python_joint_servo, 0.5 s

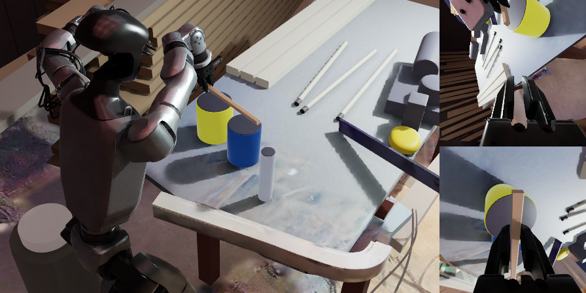R joints -129 3 88 60 22 59 80, 340 62 158, 26 -4 -97, 96 -5 26, 11. L joints -47 96 -32 33 -37 -61 -65, 298 256 203, 53 -63 -57, -56 25 -79, 10. Camera -428 -830 957, 51 56 -65, 74 -67 0
right.servo_j([-2.249, 0.059, 1.540, 1.039, 0.376, 1.032, 1.395])
right.gripper.move(0.011)
left.servo_j([-0.821, 1.674, -0.553, 0.577, -0.639, -1.056, -1.140])
left.gripper.move(0.010)

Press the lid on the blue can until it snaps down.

right.servo_j([-2.214, 0.027, 1.542, 0.972, 0.371, 1.063, 1.323])
right.gripper.move(0.000)
left.gripper.move(0.011)
